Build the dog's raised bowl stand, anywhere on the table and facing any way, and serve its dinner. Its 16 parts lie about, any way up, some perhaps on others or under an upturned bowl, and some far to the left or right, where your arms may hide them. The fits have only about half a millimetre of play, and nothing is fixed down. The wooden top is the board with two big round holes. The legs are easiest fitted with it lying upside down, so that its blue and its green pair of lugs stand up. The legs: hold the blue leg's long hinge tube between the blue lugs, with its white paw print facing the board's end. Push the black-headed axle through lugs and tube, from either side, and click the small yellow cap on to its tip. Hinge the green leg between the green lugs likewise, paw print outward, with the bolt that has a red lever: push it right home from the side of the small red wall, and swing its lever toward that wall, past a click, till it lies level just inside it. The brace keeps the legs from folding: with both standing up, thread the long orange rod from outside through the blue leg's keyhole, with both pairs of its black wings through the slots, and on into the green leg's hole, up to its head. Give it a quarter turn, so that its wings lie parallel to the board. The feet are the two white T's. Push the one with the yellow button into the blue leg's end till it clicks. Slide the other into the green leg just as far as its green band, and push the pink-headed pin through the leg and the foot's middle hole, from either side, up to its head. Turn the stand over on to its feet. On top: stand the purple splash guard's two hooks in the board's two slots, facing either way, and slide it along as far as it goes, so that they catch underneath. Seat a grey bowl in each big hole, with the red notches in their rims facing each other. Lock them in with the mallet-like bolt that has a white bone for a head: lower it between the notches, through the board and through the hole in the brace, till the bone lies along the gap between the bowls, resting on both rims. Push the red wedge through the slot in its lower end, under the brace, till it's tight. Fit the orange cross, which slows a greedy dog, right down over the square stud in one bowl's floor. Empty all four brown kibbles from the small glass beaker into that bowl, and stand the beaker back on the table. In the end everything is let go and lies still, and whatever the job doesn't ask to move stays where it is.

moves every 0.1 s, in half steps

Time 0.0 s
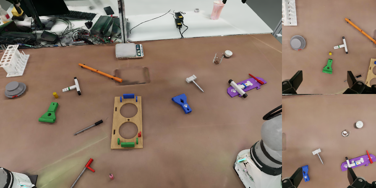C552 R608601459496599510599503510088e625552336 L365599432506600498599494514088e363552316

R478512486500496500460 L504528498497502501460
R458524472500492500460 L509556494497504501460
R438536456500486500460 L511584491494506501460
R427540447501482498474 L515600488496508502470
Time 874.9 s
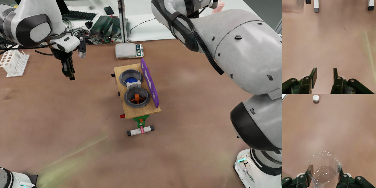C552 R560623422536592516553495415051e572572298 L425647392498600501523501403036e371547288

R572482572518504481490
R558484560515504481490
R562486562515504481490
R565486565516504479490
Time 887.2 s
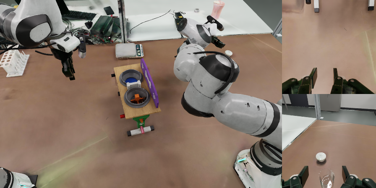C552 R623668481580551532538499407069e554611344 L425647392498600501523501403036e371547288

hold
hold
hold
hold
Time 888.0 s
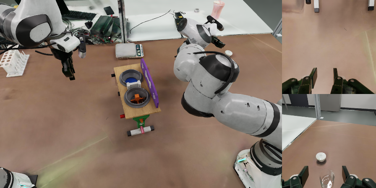C552 R623668481580551532538499407069e554611344 L425647392498600501523501403036e371547288

hold
hold
hold
hold
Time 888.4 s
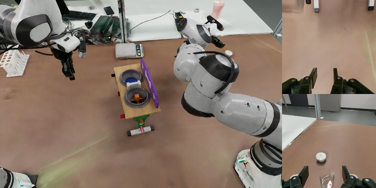C552 R623668481580551532538499407069e554611344 L425647392498600501523501403036e371547288

done
